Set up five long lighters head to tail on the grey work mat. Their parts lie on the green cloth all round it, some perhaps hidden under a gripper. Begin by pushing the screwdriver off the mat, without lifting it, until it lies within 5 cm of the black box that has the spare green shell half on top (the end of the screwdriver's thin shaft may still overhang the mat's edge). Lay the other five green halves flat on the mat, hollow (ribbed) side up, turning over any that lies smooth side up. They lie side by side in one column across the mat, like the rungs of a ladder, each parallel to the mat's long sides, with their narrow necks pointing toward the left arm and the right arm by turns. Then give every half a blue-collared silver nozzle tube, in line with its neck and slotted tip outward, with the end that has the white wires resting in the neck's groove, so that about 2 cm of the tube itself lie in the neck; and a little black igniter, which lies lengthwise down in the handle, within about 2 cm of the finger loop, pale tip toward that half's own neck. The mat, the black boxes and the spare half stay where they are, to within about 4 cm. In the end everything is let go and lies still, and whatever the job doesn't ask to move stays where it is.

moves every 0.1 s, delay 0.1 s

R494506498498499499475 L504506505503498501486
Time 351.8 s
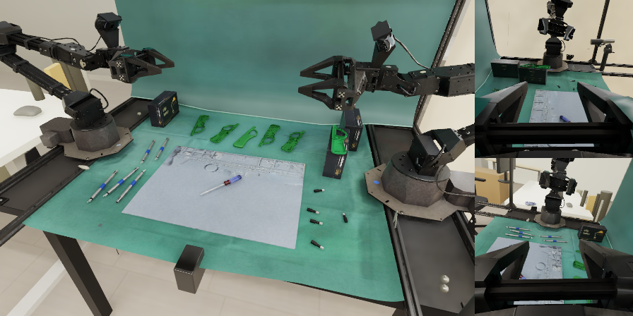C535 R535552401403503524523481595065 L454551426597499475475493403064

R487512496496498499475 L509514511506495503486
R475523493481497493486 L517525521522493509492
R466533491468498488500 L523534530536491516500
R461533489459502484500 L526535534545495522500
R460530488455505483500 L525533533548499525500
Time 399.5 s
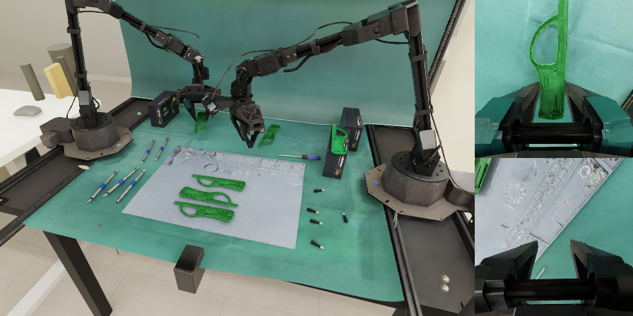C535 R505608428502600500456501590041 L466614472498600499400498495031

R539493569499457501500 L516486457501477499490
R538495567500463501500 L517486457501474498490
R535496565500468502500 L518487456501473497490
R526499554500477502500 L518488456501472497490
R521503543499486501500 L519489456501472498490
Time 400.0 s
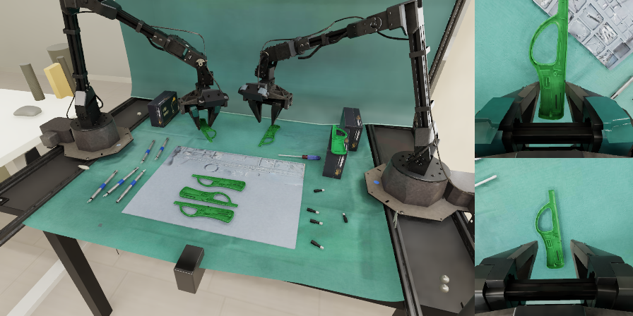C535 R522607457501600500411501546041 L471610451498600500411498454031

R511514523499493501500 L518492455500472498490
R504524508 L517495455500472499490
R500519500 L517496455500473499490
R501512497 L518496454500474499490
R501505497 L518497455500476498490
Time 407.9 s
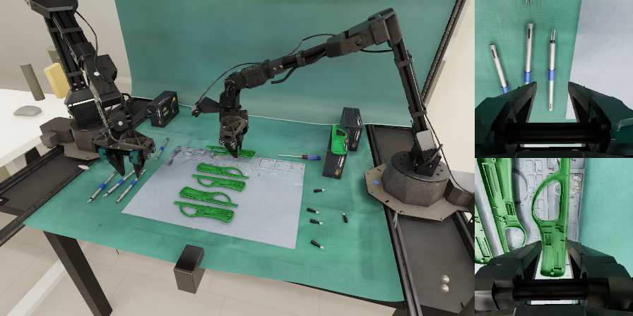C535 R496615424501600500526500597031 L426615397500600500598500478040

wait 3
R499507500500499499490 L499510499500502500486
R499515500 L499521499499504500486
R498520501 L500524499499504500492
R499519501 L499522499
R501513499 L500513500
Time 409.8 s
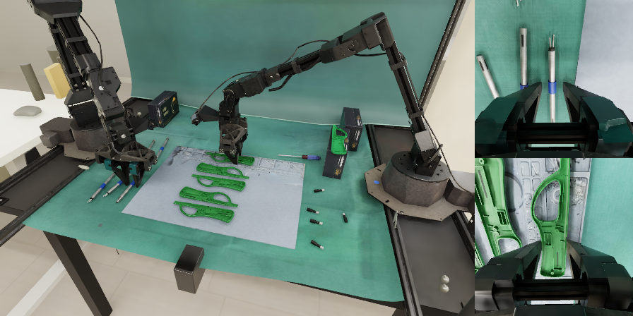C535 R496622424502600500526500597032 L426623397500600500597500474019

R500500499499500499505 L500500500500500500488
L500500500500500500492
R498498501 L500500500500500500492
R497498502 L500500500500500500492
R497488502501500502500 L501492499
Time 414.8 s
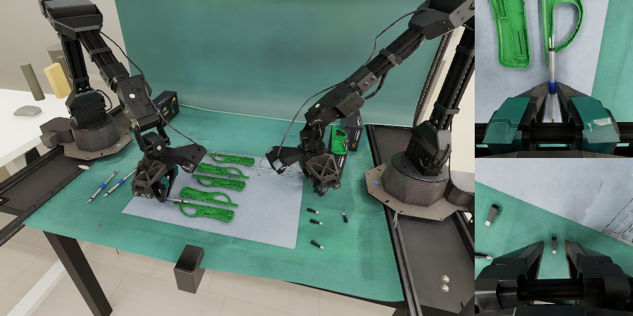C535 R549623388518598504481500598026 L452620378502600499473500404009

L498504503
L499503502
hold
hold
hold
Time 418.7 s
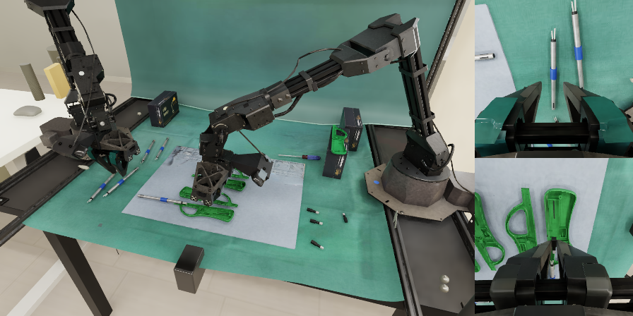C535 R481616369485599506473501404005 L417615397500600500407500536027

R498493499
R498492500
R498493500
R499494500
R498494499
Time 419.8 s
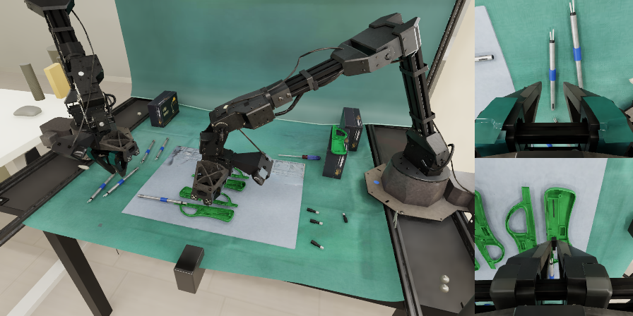C535 R481615369484599505474501403005 L416615397500600500407500537027

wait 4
R497507499 L500511501
R495513499 L501521501
R497518499 L501523501
R499522499 L500520500
R501519499 L501512500
R502514499 L501505500
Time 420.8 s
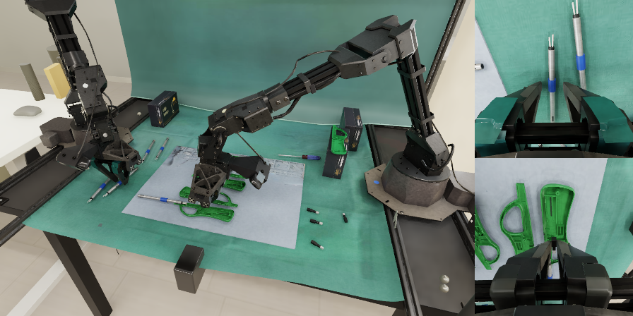C535 R479617368482598505474500403005 L416622397500600500407500537027

R503512500
R503510500
R503511500
R503511500
R503509500
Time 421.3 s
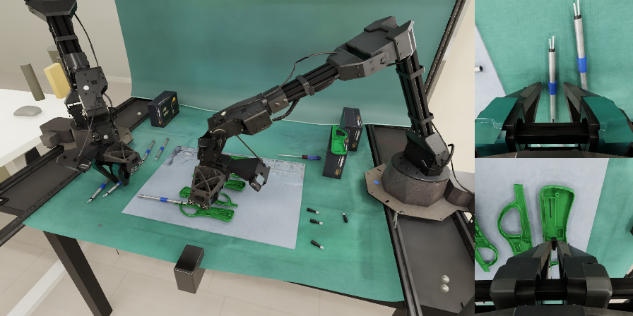C535 R479618368483598505475500403005 L416623397500600500407500537027

R502505500
R502502500
R502502500
R501502500
R502502501
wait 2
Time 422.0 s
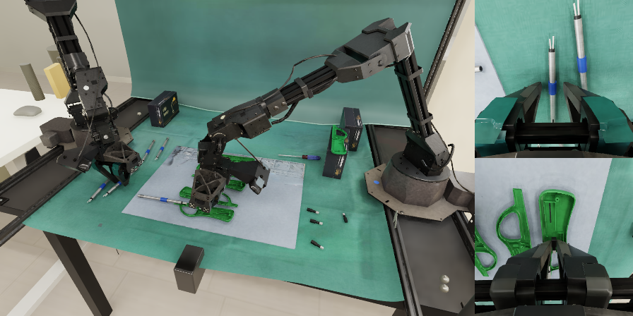C535 R480620368484599505475501403005 L416623397500600500407500537027

hold
hold
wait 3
R499499501499500501521 L500500501500500500472
R499500501499500501521 L500500501500500500472
R499499500500500501515 L500500500500501500486
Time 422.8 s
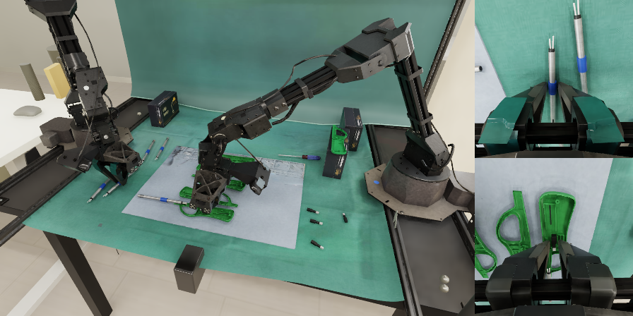C535 R480620368484599505474501403016 L416623397500600500407500537011

L500500500500500500492
L501500500500500500492
L500500501500500500492
hold
R499487500 L501492499499500499492
R498475500499500502500 L501484499
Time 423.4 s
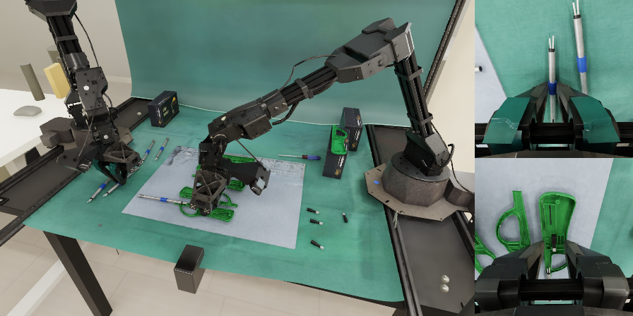C535 R480621368484599505475501403024 L416623397500600500407500537009

R512466498499500502500 L511476496
R526461495499501501500 L523471491
R553470492498502497500 L545472484498508499492
R573480488497503494500 L561473479499515499492
R584491485497503493500 L571479477499524500492
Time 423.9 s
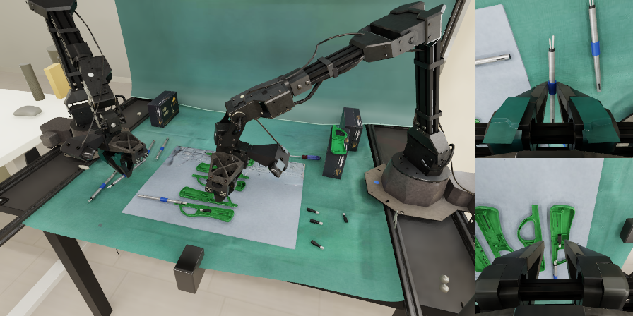C535 R493609367485599504472500404024 L426614394500600500410500544009

R587498485497503492500 L574483477500530500492
R586506486498502491500 L576487476500536500492
R585510487499501491500 L577489475499540500492
R570513490500499493500 L577491476499542500492
R556514491500497495500 L577490476499543499492
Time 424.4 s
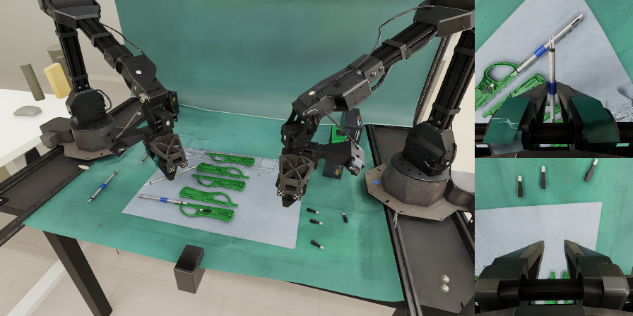C535 R530608361497600501469500405024 L457609385498600501448498586009

R536520497500498496500 L577491475499542499492
R521525500 L577491475498542499492
R510519501 L572492477498536499492
R506513501 L568494478498530499492
R504509500 L552493483499520499492
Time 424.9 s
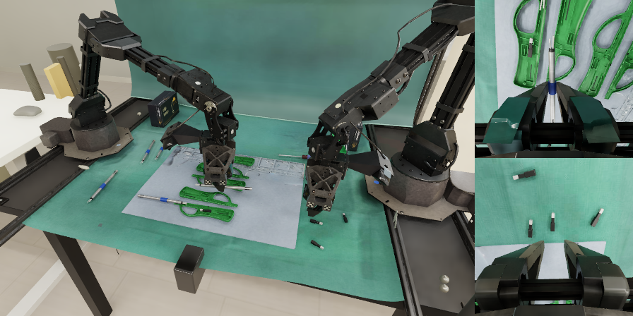C535 R541613360498600500471500404024 L490610375497600501511499599009

R504508500 L538493486499513499492
R504507500 L522504490498506498492
R504507500 L511517494498502497492
R504505500 L505510497499501497492
R502503499 L502501497
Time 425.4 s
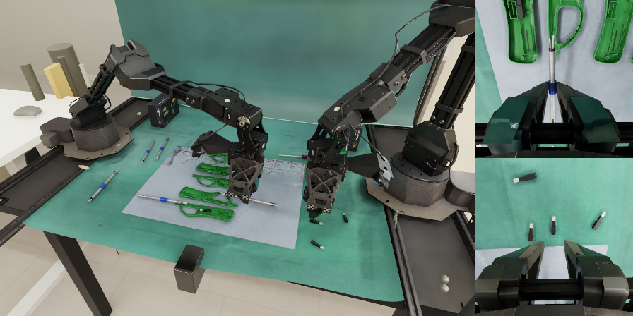C535 R542615360499600501471500404024 L502616371497600501526500597009

L501492498
L501492498
L501491497
L501490497
L501490497
L501492497
L501492498
L500492497
L501492498
L501493498
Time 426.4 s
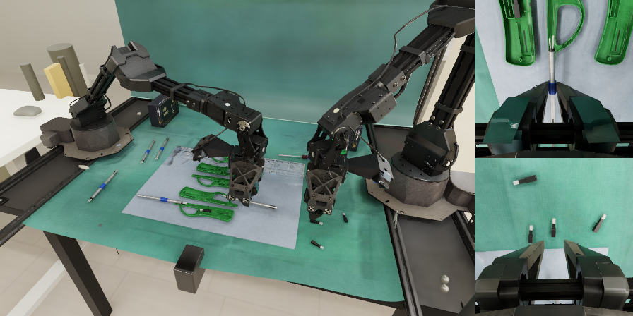C535 R542616360500600501471501404024 L502617372498600501527499596009

L500496498
L501498499
hold
hold
hold
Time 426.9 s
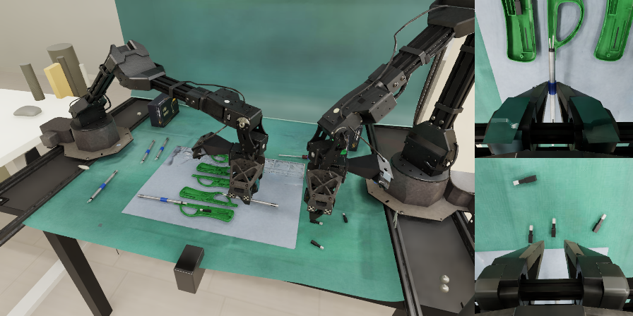C535 R542616360500600501471501404024 L503615371499600501527500596009

hold
R500509501500503501500 L502509500
R501518501500505500500 L503517500499500501492
R500520500500504501500 L502522500
R499518500 L501526501
R500511500 L499523502
R500505500 L498520503501500503492
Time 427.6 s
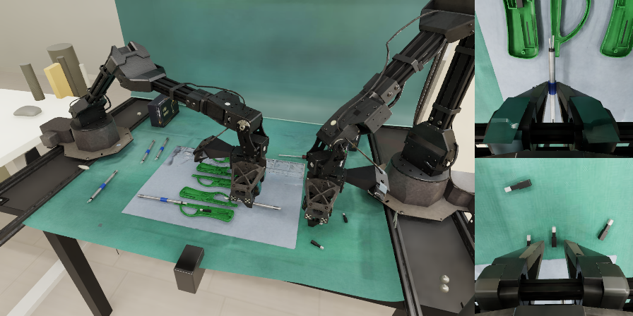C535 R542622360500600501466501406024 L504617370501600499528501596009

L498517505501499503492
L497516504501499503492
L497516505502499503492
L497517505502499503492
L497514505502499503492
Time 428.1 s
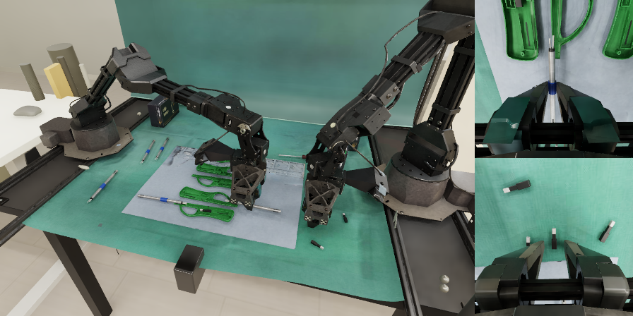C535 R542623360500600501466501406025 L504619370500600499528501596009

L498507504
L500504503
L500502502
hold
L501500502
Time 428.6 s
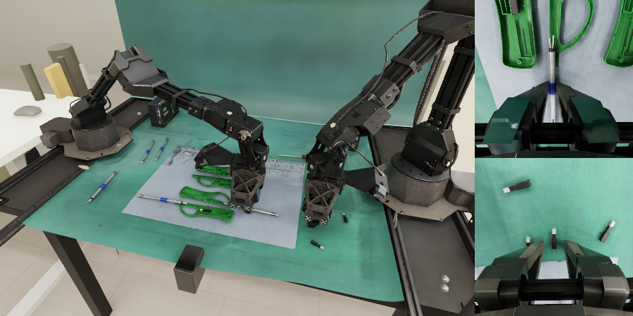C535 R542623360500600501466501406025 L503622370498600500528501596009

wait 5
L502499502
L503500504
L503500503
L503499503
L503500502
L503500502
L502501502
L502500502
L502500502
hold
hold
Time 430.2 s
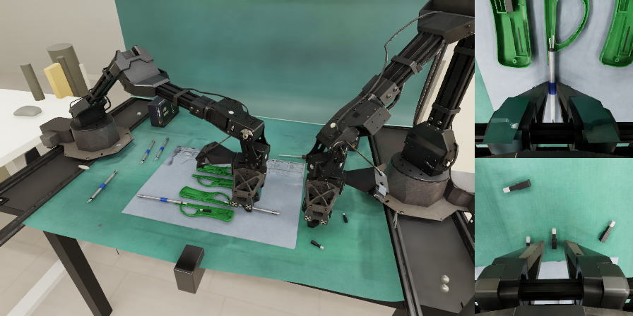C535 R542623360500600501466501406025 L504622372498600500527500596009

L499499498
L500499498
L499499498
L500499498
L499499497
L499499498
L499500498
L499499498
L499500498
L499500498
hold
L499500498
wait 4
R501501501500501499475 L499500499499501500520
R500500500500501500475 L499500499499500500520
R500501500500500500488 L500500501500500500514
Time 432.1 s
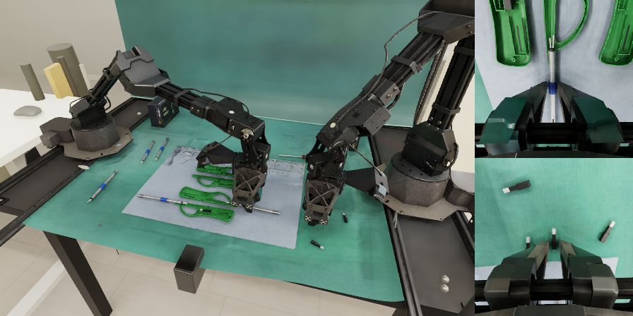C535 R542623360500600501466501406008 L504622371498600500527501596019

hold
hold
hold
hold
R499491500 L500489500500500499500
R499483499499500501496 L502477500499500498500
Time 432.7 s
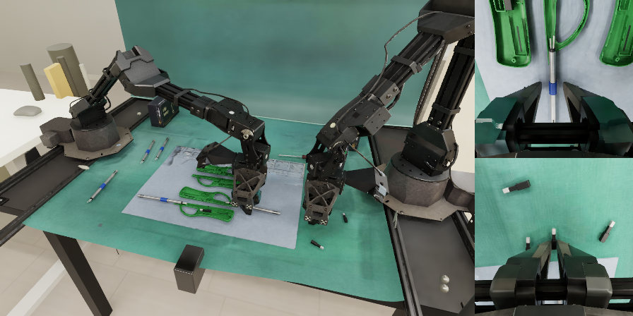C535 R542623360500600501466501406005 L504622372498600500527501596027

R485472503499501502496 L489469502499496498500
R472466506499503503496 L477462504499493497500
R449465513499503503496 L453467507499480498500
R434468518 L435475510499470499500
R422475523500500501496 L424482512500461498500
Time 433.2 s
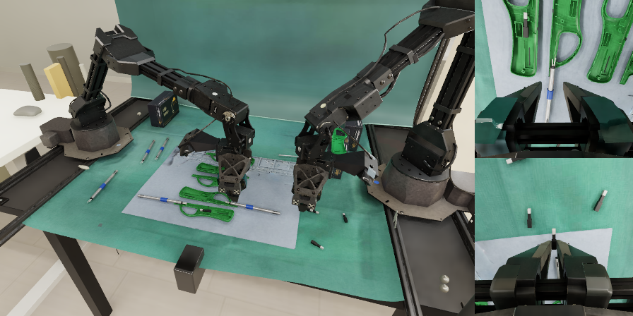C535 R533613363500600501464501407005 L492613375498600500510500599027

R420480524500498501496 L420488513500456499500
R418485524500495501496 L419494514500453500500
R418488525500494501496 L420497515500451500500
R419491525500494501496 L420499515500451499500
R421491525500494502495 L420501516500452500500
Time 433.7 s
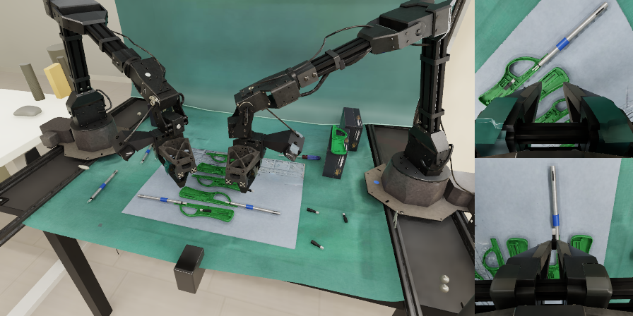C535 R500609374503600501469502405005 L457608381499600500439499580027

R435491520499496503496 L420502515500457500500
R448492516499497503496 L420504515500460500500
R468504509500498504496 L422506514500469500500
R484514504500499504496 L424508515500477500500
R491509502500499504496 L438509512501487500500
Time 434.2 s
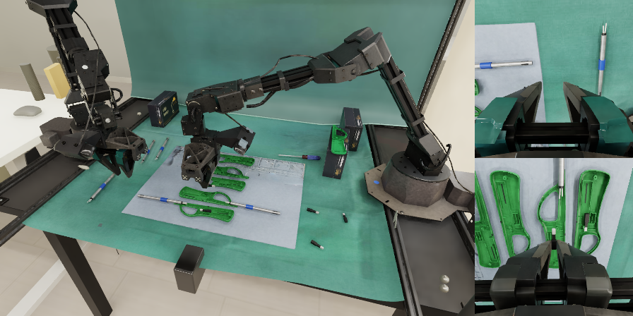C535 R478613381503600501474502404005 L422608387500600499404501527027

R495499501 L451510510501494500500
R497493501 L472517509501497501500
R497491501 L487522508
R497490502 L497518506
R497490502 L499511503
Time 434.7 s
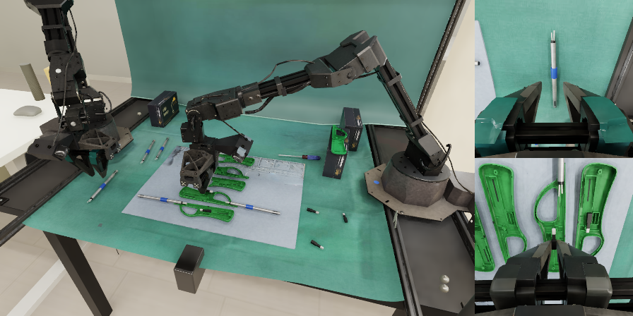C535 R477616381502600501474501403005 L406612391501600498402501519027

R497490500 L500507502
R497491500 L499506502
R497491500 L500506502
R497492501 L500506501
R498494501 L500505502
